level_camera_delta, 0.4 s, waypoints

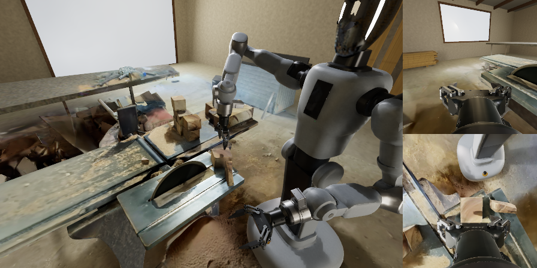R 108 592 841, 0 100 0, 15 0 -99, 101. L 100 604 362, -95 24 -18, -18 2 98, 102. Camera 720, 0 53 85, 100 0 0

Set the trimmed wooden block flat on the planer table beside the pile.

R500584500497499504501
